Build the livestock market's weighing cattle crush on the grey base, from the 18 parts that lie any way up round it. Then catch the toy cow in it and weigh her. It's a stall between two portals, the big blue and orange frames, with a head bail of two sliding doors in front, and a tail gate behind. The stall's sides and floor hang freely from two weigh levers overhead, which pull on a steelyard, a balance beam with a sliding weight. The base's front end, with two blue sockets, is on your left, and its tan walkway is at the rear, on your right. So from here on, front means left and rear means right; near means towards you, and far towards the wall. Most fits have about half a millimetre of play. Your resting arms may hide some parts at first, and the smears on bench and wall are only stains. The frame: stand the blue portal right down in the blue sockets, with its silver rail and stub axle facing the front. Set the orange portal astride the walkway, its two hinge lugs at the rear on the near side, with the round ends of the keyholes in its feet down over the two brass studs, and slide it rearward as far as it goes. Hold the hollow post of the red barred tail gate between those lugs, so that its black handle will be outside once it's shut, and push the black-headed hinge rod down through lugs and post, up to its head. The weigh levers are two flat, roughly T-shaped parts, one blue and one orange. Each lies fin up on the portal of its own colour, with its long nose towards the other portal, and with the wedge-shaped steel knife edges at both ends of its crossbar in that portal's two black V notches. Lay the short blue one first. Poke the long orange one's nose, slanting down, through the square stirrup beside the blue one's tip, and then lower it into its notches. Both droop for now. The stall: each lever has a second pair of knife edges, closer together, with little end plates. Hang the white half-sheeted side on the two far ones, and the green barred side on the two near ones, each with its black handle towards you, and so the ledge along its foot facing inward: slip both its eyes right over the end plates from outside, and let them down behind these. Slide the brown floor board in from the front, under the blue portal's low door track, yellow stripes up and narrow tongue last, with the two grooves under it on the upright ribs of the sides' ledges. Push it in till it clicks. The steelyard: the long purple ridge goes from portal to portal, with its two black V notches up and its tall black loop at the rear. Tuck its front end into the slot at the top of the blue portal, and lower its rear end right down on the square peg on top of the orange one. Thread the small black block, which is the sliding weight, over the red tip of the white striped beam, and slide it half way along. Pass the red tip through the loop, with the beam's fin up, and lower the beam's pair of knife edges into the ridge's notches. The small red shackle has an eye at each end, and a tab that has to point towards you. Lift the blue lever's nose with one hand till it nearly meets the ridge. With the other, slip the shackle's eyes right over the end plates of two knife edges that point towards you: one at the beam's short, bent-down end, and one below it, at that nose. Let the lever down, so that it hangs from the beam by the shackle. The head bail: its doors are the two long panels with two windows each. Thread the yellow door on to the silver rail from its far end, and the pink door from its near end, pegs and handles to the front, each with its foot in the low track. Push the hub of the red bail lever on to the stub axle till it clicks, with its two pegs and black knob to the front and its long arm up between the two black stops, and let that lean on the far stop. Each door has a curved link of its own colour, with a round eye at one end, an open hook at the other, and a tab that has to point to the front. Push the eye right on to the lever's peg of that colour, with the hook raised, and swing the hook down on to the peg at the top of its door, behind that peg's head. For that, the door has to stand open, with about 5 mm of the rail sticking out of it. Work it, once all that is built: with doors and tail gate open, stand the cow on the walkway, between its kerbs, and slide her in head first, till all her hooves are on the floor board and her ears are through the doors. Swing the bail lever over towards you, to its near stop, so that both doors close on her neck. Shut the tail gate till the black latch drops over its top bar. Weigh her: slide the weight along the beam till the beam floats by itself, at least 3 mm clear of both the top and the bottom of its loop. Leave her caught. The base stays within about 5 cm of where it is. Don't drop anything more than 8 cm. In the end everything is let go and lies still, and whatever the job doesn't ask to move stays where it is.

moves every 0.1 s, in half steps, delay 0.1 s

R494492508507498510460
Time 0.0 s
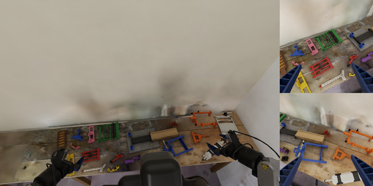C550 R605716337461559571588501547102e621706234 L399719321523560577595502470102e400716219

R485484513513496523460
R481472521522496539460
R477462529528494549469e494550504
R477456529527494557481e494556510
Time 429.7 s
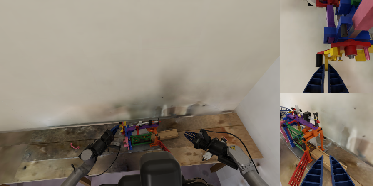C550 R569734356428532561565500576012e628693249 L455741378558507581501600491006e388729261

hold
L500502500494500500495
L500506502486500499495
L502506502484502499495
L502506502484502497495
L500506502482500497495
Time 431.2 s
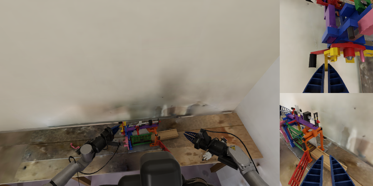C550 R569734356428532561565500576012e628693249 L455744378559525577505594466007e384710267

hold
hold
hold
hold
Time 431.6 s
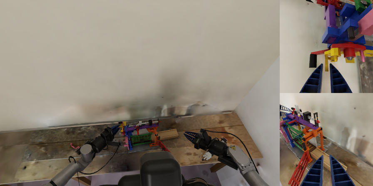C550 R569734356428532561565500576012e628693249 L455744378559525577505594466014e384710267

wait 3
L491496490
L483494479
L476494469
L472492463
L481496475
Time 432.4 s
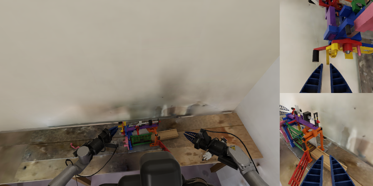C550 R569734356428532561565500576012e628693249 L451742374559524577505594466014e384709262

L492502492
hold
hold
hold
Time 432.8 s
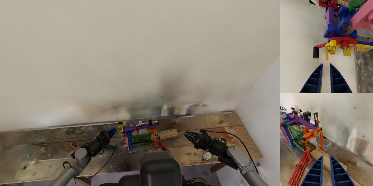C550 R569734356428532561565500576012e628693249 L449742372559525577505594466014e384708258

L498498498508506508516
L496496498515512517516
L482492495520520531509
L472486493526526541500
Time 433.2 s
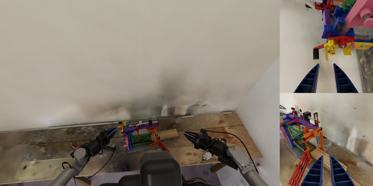C550 R569734356428532561565500576012e628693249 L449741371562525574494596473029e384708258

L453488488523524551500e501484488
L439492483521522557500e501474482
L427494482515514557500
L421500482507506552500
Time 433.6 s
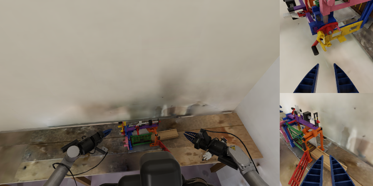C550 R569734356428532561565500576012e628693249 L439739367564537568455589494029e384704255

L409508481501496554500
L395514481499488556500
L383524478493480554500
L373534480489472552500
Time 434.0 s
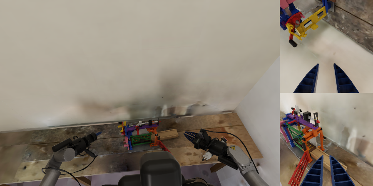C550 R569734356428532561565500576012e628693249 L419741364541559570424564491029e386697249

L375544484484464545500e505488486
L377552484482458539500e500490504
L402546491485464527500
L426546492485470519500
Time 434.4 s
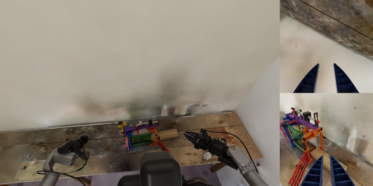C550 R569734356428532561565500576012e628693249 L393751360501573568415536462029e387694247

L446536495487476513500
L460530494490482509500
L472520499494488506500
L480516497496492504500e495512512
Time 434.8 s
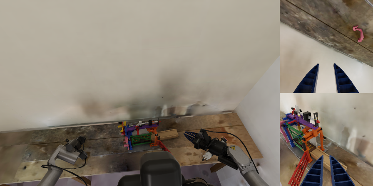C550 R569734356428532561565500576012e628693249 L382757359484578561420525446029e386692252

L484514497496492504500e494532508
L488508503498492502500
L492504508500494500500
L492504506500494500500
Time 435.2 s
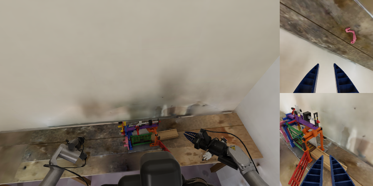C550 R569734356428532561565500576012e628693249 L379760359478580557422521441029e385698254

L488506501498492502500
L488506503498494502500
L488508505500494500500
L484512501498490502500e499552514
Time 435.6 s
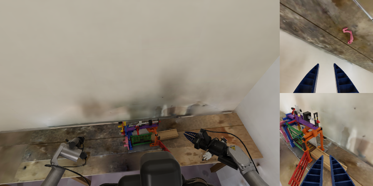C550 R569734356428532561565500576012e628693249 L376762359475580554425519437029e384705256

L484514501496488502500e501562520
L488512507496490502500
L484516505496488502500
L480520503496486502500e507554526
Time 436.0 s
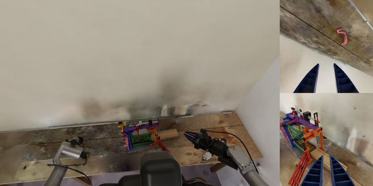C550 R569734356428532561565500576012e628693249 L372765358469582549430515430029e384714260

L478524503494484500500
L476526503492482502500
L472534503490478501500e520560547
L472540503490476501500
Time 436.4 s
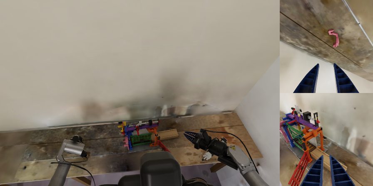C550 R569734356428532561565500576012e628693249 L366771357461584539440509421029e386724267

L472544505488474499500
L470548502486472499500e531546566
L474548505490480499500e532548548
L480548507496490500500
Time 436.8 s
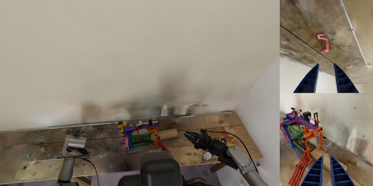C550 R569734356428532561565500576012e628693249 L359780357455586523456501410029e391734277

L486528503
L496508502e508512504
hold
hold
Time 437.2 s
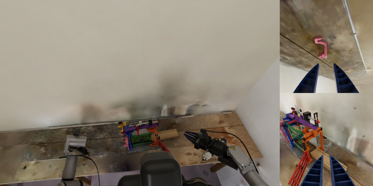C550 R569734356428532561565500576012e628693249 L357785358454586520459499409029e394738280

hold
hold
L492516506
L484532509
L482540509
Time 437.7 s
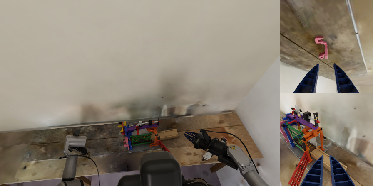C550 R569734356428532561565500576012e628693249 L356787359454586521459500409029e395739280

L482538509e531538518
L488530507e533542518
L498524506
L496508506
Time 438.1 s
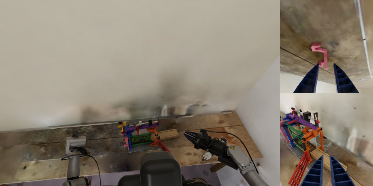C550 R569734356428532561565500576012e628693249 L352794360454586520459499409029e399744283

L498502502
hold
hold
L500500500500500500470
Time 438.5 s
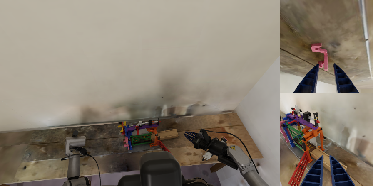C550 R569734356428532561565500576012e628693249 L352795360454586520459500409029e399745283

L500500500500500500470
L500500500500500500485
L500500500500500500495
L500500500500500500495
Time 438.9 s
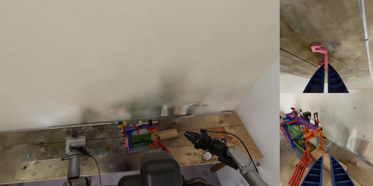C550 R569734356428532561565500576012e628693249 L352795360454586520459500409006e399745283

L500500500500500500495
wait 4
L500482500
L500464500
L512448507507510488495
L526444507513520477495e493496486
L536444500518522469495e491498480
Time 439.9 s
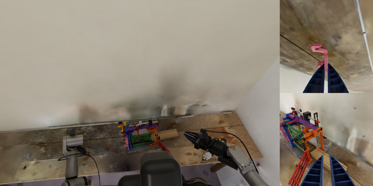C550 R569734356428532561565500576012e628693249 L354787361461589525454504411006e398743283

L556452501518522463495
L564452497516522465495
L568454497516520465495
L578458494514518463495
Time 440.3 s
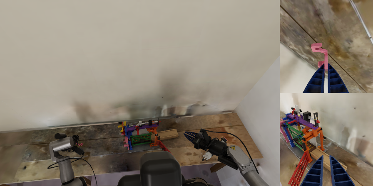C550 R569734356428532561565500576012e628693249 L367777361491591540444529422006e396742279

L590462493512516461495e489492477
L607460491512516457495e491496476
L613462486510514456495
L623464488508512452495
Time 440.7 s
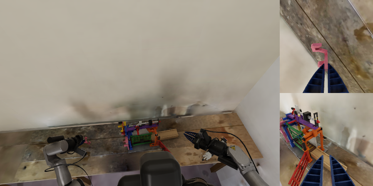C550 R569734356428532561565500576012e628693249 L388768360524584548448553433006e396743276

L625466486507510450495
L627466488507508450495e517528479
L627468488505506450495e518530469
L623480484499502450495
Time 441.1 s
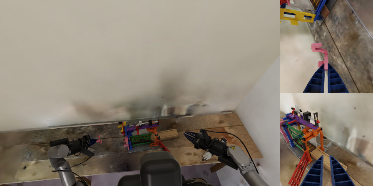C550 R569734356428532561565500576012e628693249 L415760358556566550468573439006e400749275

L623478488499500446495
L603480491497498450495e499508440
L582484494494498456495e447454405
L557504487488498469495
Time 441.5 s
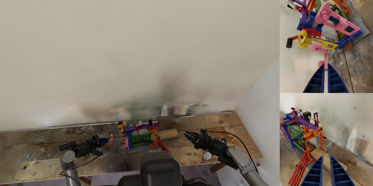C550 R569734356428532561565500576012e628693249 L438754357577540550498580440005e404755268

L543510488489498477495
L544502498495500488495
L548504502e469458482
L530506498
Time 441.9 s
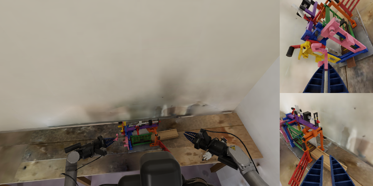C550 R569734356428532561565500576012e628693249 L448753357581531550510576436005e398748259

L510508493
L502502496
hold
hold
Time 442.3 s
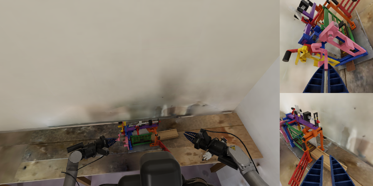C550 R569734356428532561565500576012e628693249 L450754357581532549509576435006e396745258

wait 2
L502500500
L506500502
L508500502e484474493
L508500502502498500495e478466491
L506506498
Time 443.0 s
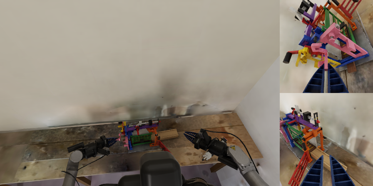C550 R569734356428532561565500576012e628693249 L452754357581531550510576436006e394742258

L504504498
L504500500e484472499
L506500502e480462499
L508506498
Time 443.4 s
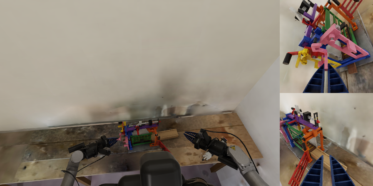C550 R569734356428532561565500576012e628693249 L453754358581531550511576436006e392738257

L508504498
L508500500
L504500502e484464503
L504500502e482456503
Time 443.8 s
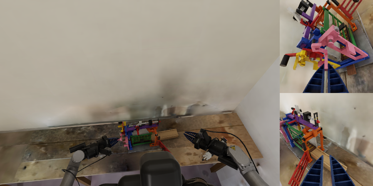C550 R569734356428532561565500576012e628693249 L454754357581531550510576436006e390735257

L504504500
L508502498
L508500500e490472505
L508500500e488464507
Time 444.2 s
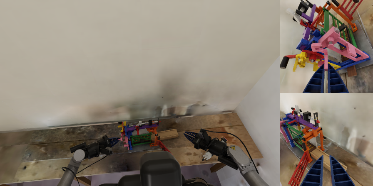C550 R569734356428532561565500576012e628693249 L455754358581531550510576436006e388730257

L504502500
L504502500
L506500500
L508500500e492474508
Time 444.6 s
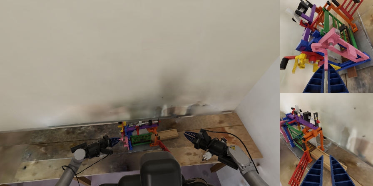C550 R569734356428532561565500576012e628693249 L456754358581531550511576436006e387725258

L508500502e492470510
L508502500
L506500500
hold
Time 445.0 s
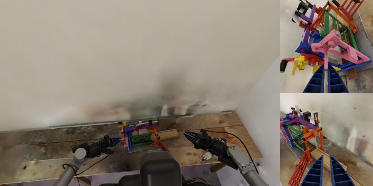C550 R569734356428532561565500576012e628693249 L458754358581531550511576436006e386722259

hold
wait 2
L502502500506500502495
L502504500514500503495
L500506498516500501495
